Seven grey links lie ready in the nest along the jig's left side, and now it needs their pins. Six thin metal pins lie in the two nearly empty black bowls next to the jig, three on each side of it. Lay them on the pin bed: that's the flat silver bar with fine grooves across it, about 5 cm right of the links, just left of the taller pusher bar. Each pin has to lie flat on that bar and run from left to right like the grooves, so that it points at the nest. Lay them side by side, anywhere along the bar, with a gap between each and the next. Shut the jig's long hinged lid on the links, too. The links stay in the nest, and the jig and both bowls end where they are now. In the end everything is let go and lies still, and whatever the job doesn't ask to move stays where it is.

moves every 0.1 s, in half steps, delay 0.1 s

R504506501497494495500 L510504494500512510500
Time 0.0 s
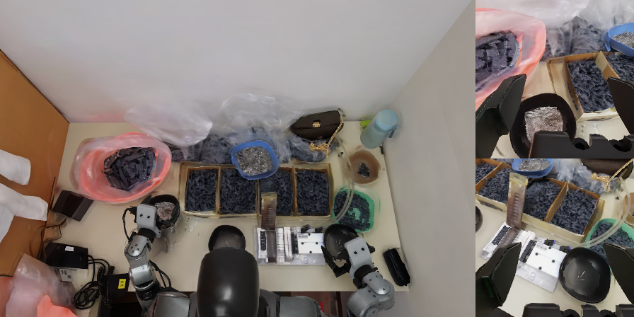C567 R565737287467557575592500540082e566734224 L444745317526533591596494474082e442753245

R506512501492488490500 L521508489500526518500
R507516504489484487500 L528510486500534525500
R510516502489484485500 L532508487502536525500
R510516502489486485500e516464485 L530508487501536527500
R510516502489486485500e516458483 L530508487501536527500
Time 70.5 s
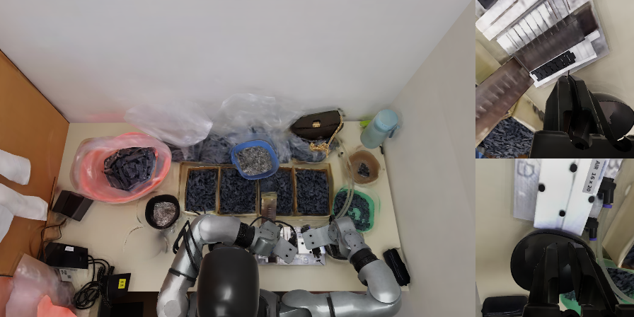C567 R567768291499600500480500598010e577698252 L518769289499600499448499415001e482704287

R536504488498496500500 L524502504500474500500
R536504488 L524502502500476500500
R535506490498496500500 L522504503500476500500
R535508490 L522506503500476500500
R536510488498496500500 L520506503500476500500
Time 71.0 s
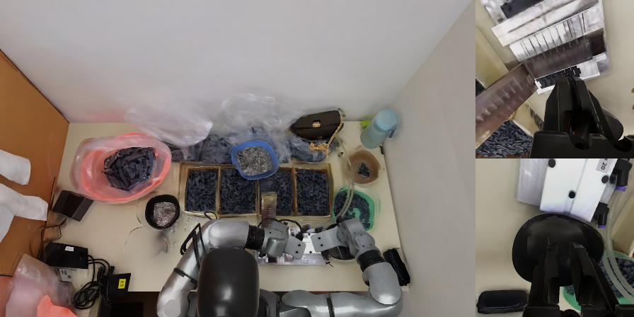C567 R573768290498600500476499597010e577697251 L524770289500600499462499407001e488706284

R532512487 L517506504502476500500
R530516489498498500500 L516506504502478500500
R527516490496498499500 L516506504500480500500
R525516490 L512506503500482500500
R521516489497498497500 L509508504500484500500
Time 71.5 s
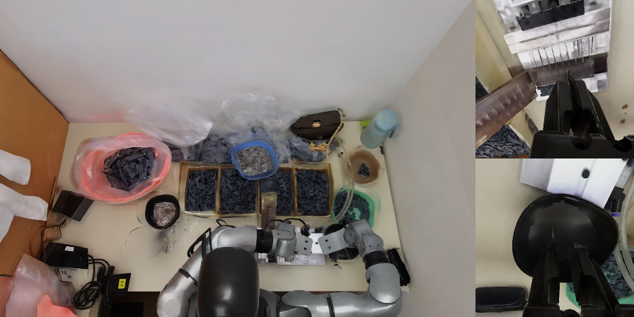C567 R578771290498600500473499596010e577699251 L528771289500600500477500403001e493709280

R517518490 L508510502500486502500
R515518489 L507510504501486502500
R515518491498500500500 L505510505501488502500
R515516489 L502508507501488502500
R513516489 L502508509502490500500
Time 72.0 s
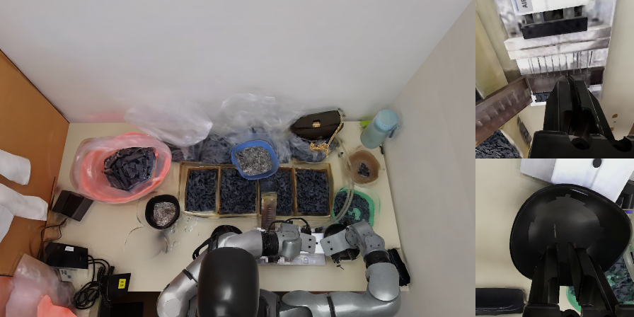C567 R579774290498600500470499596010e577701252 L531772288500600498487498401001e496710277

R513512489 L502508507504492501500
R511512490496500499500 L500508506504494501500
R511512490 L500510506503494503500
R509514490 L498510508501492502500
R508512492 L499510506503494503500
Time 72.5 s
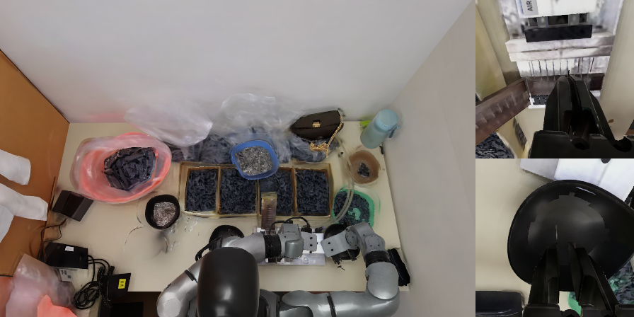C567 R580776290498600500469499595010e577702252 L532773288500600498492498400001e498712274

R509512490499500498500 L496510507504492501500
R511512490 L497510505504494501500
R511514490 L497510505501492502500
R509514490 L497510505501492502500
R511514490496502499500 L497510505503492503500
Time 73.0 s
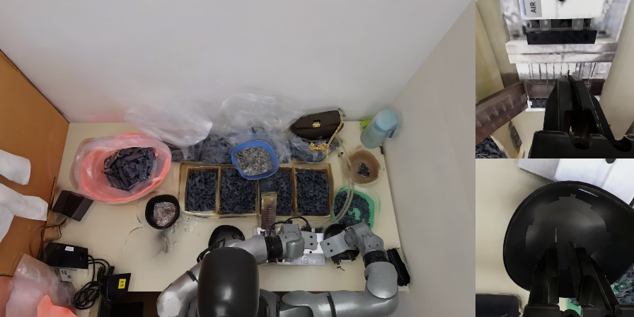C567 R580777290498600501467499595010e577703253 L533774288501600498497498400001e499713273

R511512490 L498510510503494503500
R511510490 L496508507
R509506490 L495504511
R509504490 L493502511
R509504490 L494504507
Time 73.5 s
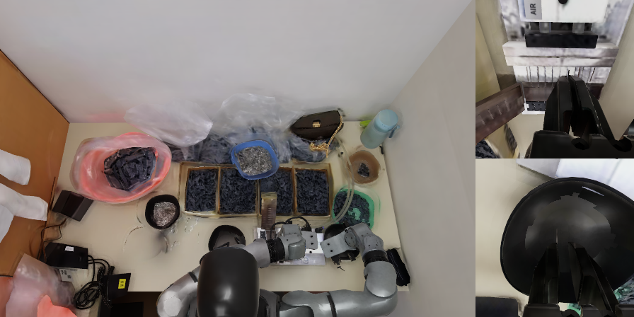C567 R580779290498600500467499595010e577704253 L533775288501600497501497400001e501714270

R507504489 L494504507
R506502493 L497502505
R505500495 L497500503
R505500497
hold
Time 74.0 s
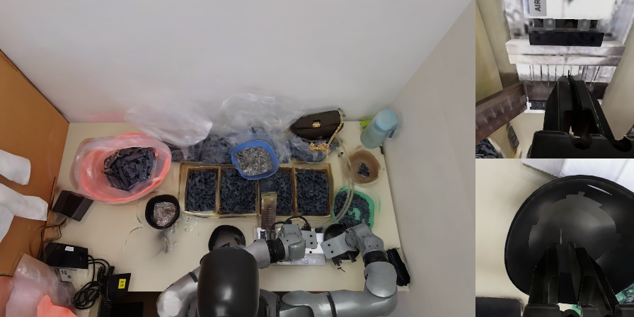C567 R581779289499600499468500595010e577704253 L532776289499600499500499400001e501714270

hold
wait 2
R498502500500496500500
R498506500
R496508499500494500500 L498502500
R496510499 L498504500
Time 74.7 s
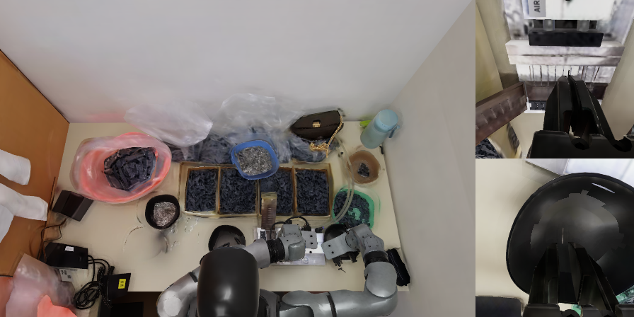C567 R581780288499600499467501594010e577705253 L532776289500600499500499400001e501714270

R496510499500496500500 L499504498
R496510501 L500504498
R496510501 L499506498
R498510501 L498506500500498500500
R500510502 L499506498
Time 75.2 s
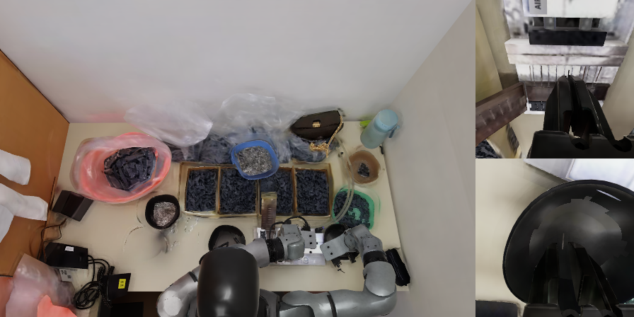C567 R581781288499600499465501594010e577706253 L532777289500600499501499400001e501715270

R500510502 L500504498
R498508500 L500506498
R498506500 L500508498
R498508500 L500508498
R498508500 L502506500
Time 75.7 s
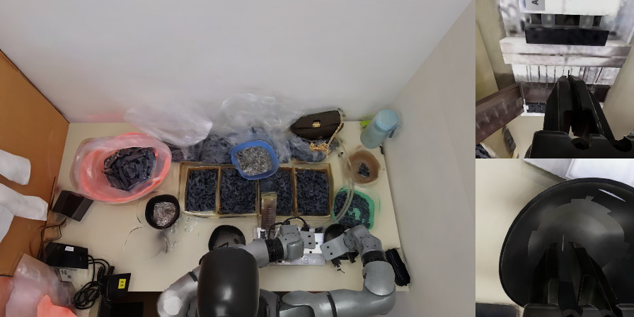C567 R581782288499600499465501594010e577706253 L532778289499600498502499400001e500716270

R497506497 L501506502
R495508495 L501504502
R493508494 L501502502
R495506495
R495506495
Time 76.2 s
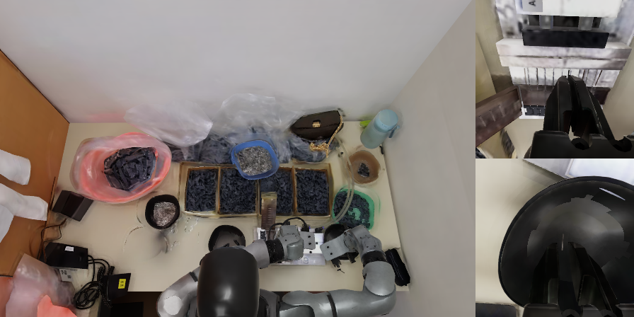C567 R581782288499600500465500594010e577706253 L532779288500600498502498400001e501716270

R495506495
R495506495
R495506495
R497506495
R497506495
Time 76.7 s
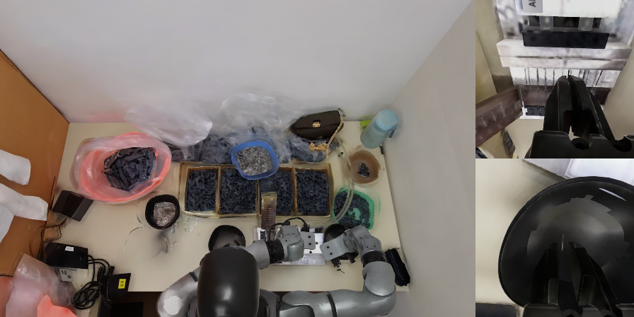C567 R581782288500600500465500594010e577706253 L532779289499600498502498400001e501716269

R497506495
R495506495
R495506495
R495506495
R495506495
R495506495
R497506495500498502490 L500502500500500500514
R497506495500498502490 L500502500500500500507
R496506493
R496506493 L499502496
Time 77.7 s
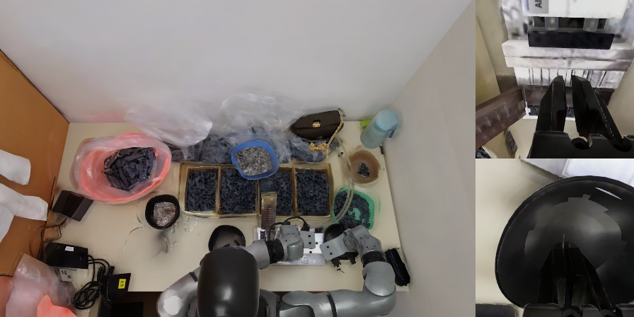C567 R581782289499600501465498594001e577706253 L532779289500600500502500400007e501716269

R496506491
R498506493
R498506493 L501500496
R499502496 L501498496
R499496498 L499496496
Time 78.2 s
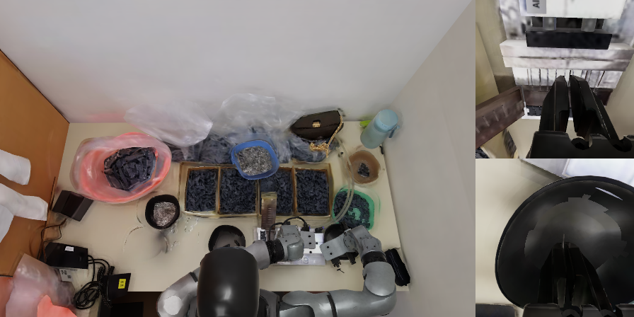C567 R581782289499600502465498594001e577706253 L532779289500600499502499400005e501716269

R499486496 L499492496
R499478498 L499490496
R497472503 L499488496
R492468508 L498484500
R489462512 L496480499
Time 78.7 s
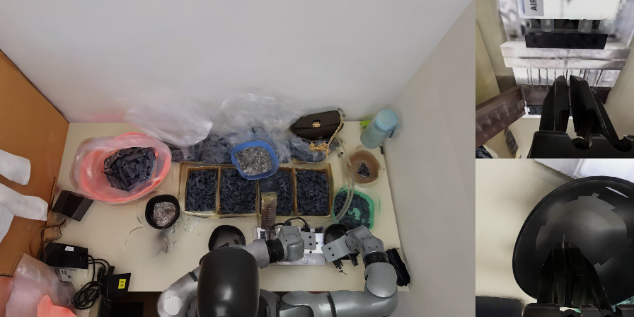C567 R582780287500600498464502593001e577704252 L532778289500600500500500400005e500716270

R489460512 L496478499
R491470510 L497482495
R487472511 L495480495
R483468510 L493476496
R483462512 L493472496
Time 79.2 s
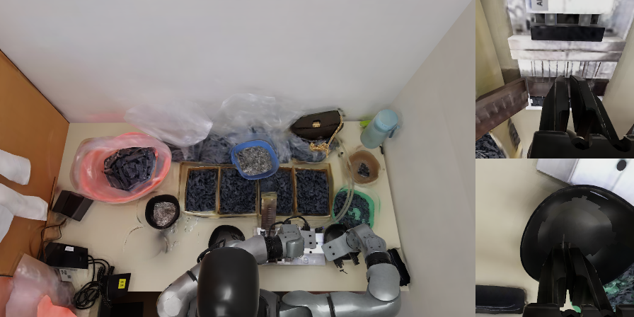C567 R580774287499600498464502593001e577700251 L531774290500600500501500400005e499713273

R485470511 L495478495
R489482510 L497486495
R494488509 L499490496
R498490510 L499492498
R497492512 L498492500
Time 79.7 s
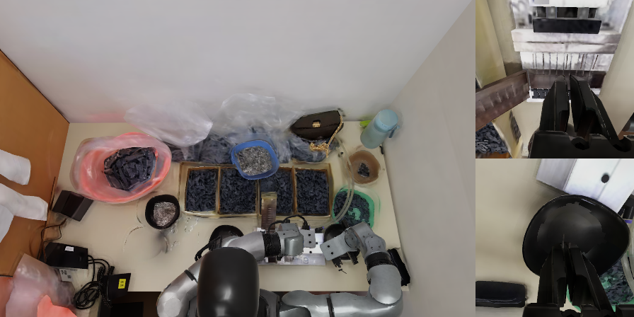C567 R578770287499600498464502593001e577697250 L531772289500600500501500400005e498711275

R497492512 L500494498
R497492512 L500494498
R498494508 L500496500
R499496504 L500498498
L500498500
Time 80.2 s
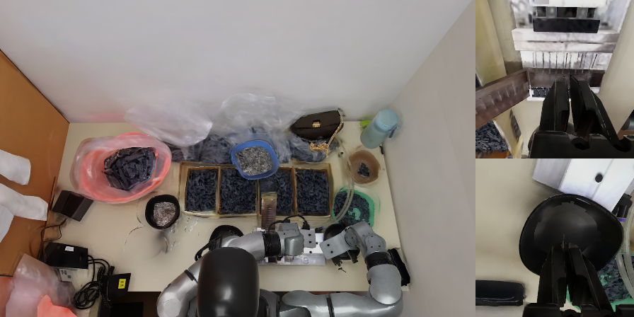C567 R578769288499600499464500593001e577697250 L531771289500600500501500400005e498711275

hold
hold
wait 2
R489498501500502500499 L487496501
R479494503 L477490501500504500500
R479494501500504500499 L476492496498506500500
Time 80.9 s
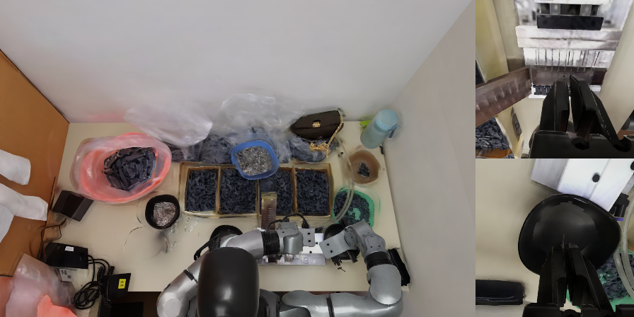C567 R577769289499600500464500593001e577697250 L529770290499600500502500400005e496711276

R477498501498504500499 L478494490498510500500
R473500501498506500499 L475496492498510500500
R474500504 L477496494498510500500
R471502501500506500499 L477496492498512500500e474484520
R470504503500506500499 L475496494498512500500e472478520
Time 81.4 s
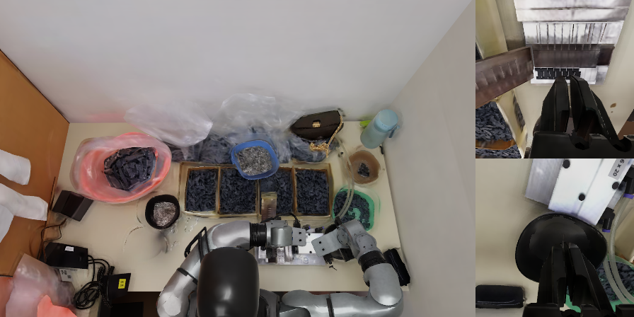C567 R572768289499600499468501595001e576696250 L523769291499600500497500400005e489710283

R473504501500506502499 L477498492498510500500
R473504501500506502499 L476500490498510500500
R471504501500506500499 L475498494499510498500
R470504503 L477498494498510500500
R470504503500506500499 L477496492498512500500e477474511
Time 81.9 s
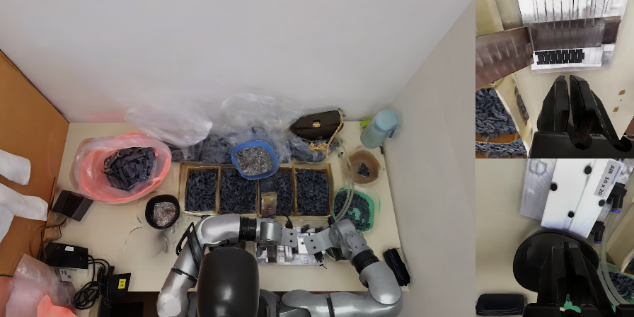C567 R566768289499600499473501596001e577697251 L516768291499600500491500400005e483708287

R470502503500506500499 L475496494498512500500e475468510
R473502501 L477498494497510497500
R473502501500504500499 L476502490496510499500
R470504503500506502499 L474498496499510498500
R472504503 L476498496499510498500
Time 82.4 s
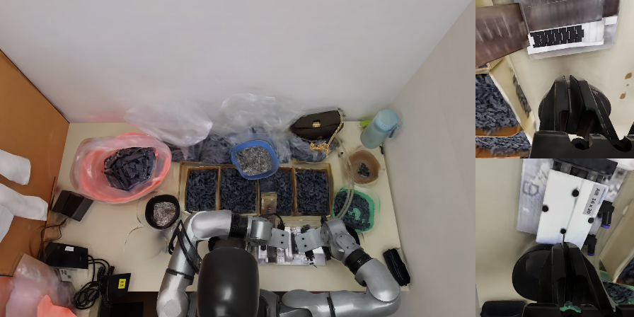C567 R560769290500600499477501597001e577700253 L510767291498600500484500401005e477703289

R473504501500506500499 L478498497499510498500e477476502
R471502501500506500499 L476498496498510500500e479474501
R473502501 L476498496498508500500
R472502503502504500499 L477500494496510499500
R470502503502504500499 L476496498499512498500
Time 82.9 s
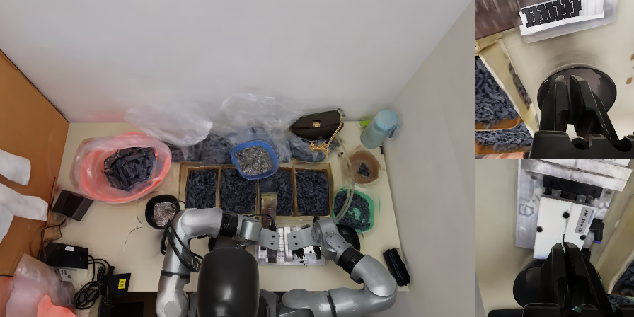C567 R555769290499600498482501598001e576703256 L504767291498600499478498402005e471700290

R472502503500504498499 L479496503502510499500
R474502504500504498499 L477496501502510499500
R473504501500506498499 L477496501500512498500
R477504501 L479494503500510498500
R475504502500504498499 L479494503502512499500
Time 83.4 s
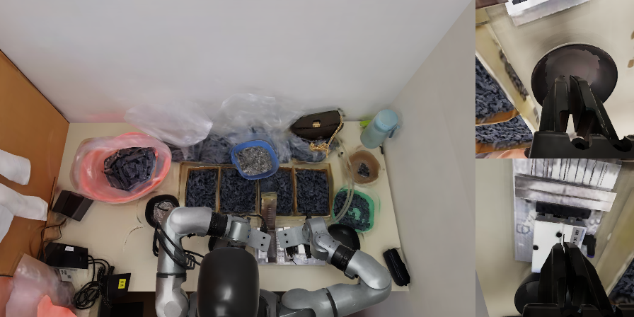C567 R548770291499600498487501599001e575707260 L497766291498600498472497404005e465698291

R472504503500504498499 L475496502502512499500
R475504502502504499499 L477496502503510497500
R477504501502504499499 L479496501501510496500
R475504502502504500499 L479496501500512498500
R472502503502504500499 L479496503500512498500
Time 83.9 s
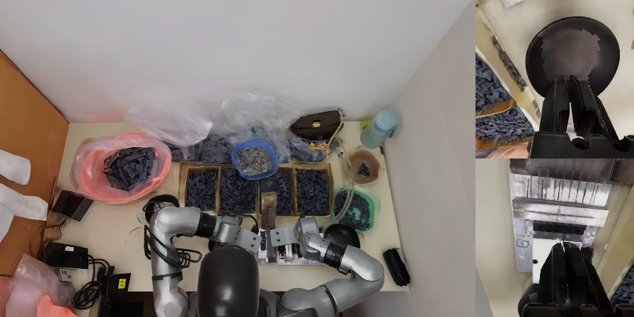C567 R543770291499600498491502600001e573711264 L491765291499600498467498406005e458696290

R477504502 L481496503502512499500
R477504502500502498499 L481496501502510499500
R479506503500502498499 L484496500500510498500
R481504503 L485498501500508498500
R485506502502502499499 L487498503502508499500
